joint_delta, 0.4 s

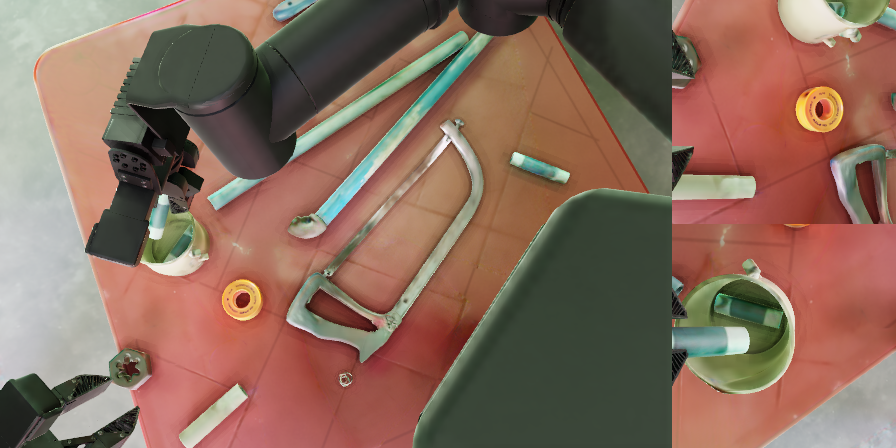R joints -82 -21 93 -99 0 51 65, 492 39 158, 16 14 -98, 87 44 21, 20. L joints -8 70 -17 -120 9 26 -72, 352 254 146, -2 -50 -86, -100 3 0, 46. Camera 169 61 836, 18 -21 -96, -75 -66 0

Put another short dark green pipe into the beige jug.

R486599593588556454503493 L500500500500500500500499
